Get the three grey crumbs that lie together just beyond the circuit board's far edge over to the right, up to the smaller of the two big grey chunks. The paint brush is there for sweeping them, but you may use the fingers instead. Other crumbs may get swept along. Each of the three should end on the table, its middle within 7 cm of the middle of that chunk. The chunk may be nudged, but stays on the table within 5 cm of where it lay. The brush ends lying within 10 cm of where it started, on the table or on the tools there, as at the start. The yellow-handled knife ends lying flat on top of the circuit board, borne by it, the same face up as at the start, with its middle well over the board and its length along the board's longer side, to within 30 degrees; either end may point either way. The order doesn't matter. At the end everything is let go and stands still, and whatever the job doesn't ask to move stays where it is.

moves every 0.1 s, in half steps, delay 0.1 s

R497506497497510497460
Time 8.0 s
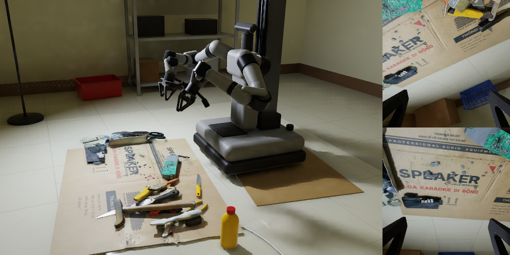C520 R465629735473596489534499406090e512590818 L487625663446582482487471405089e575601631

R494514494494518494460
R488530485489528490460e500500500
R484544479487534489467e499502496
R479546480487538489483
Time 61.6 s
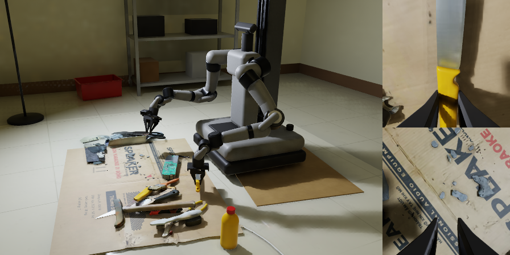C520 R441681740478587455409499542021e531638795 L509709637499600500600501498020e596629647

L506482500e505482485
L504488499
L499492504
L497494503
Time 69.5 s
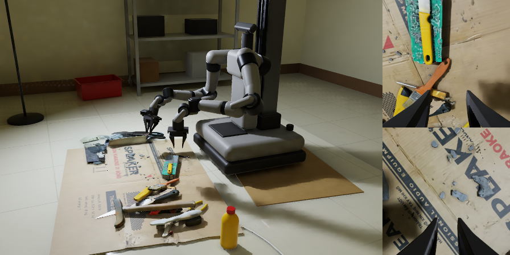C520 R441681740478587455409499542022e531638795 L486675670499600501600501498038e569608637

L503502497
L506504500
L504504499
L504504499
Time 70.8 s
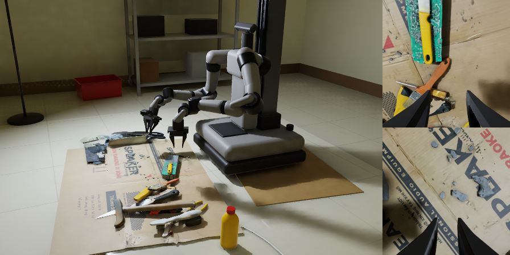C520 R441681740478587455409499542022e531638795 L486675670499600500600501498038e569607637

hold
hold
hold
hold
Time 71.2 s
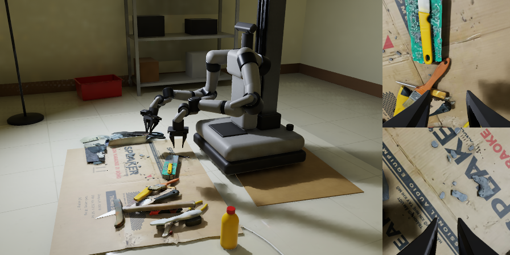C520 R441681740478587455409499542022e531638795 L486675670499600500600501498038e569607637

hold
hold
hold
hold
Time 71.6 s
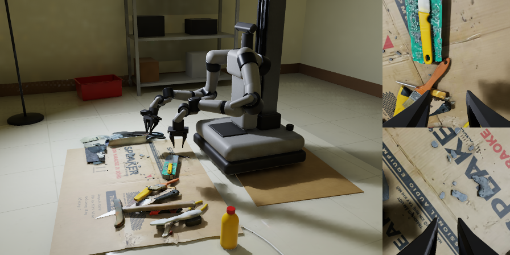C520 R441681740478587455409499542022e531638795 L486675670499600500600501498038e569607637

done
